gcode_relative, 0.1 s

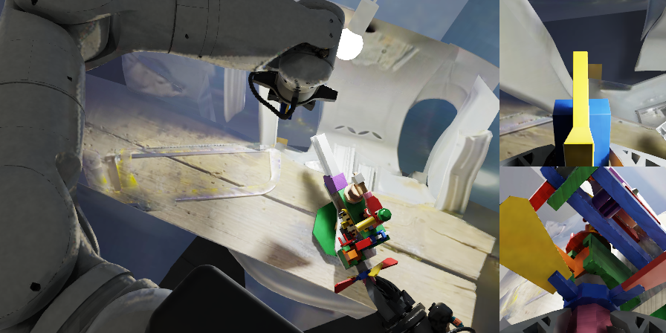R 269 -136 98, 31 93 -18, 63 -34 -70, 22. L 441 196 222, 11 12 -99, 38 -92 -7, 25. Camera 78 26 972, 27 19 -94, 59 -81 0

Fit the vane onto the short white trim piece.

T1 G91 G1 X0.0 Y0.0 Z0.0 A0.0 B0.0 C0.0 S0.0
T2 G91 G1 X7.8 Y-11.1 Z-0.3 A-0.9 B-0.5 C7.0 S0.0
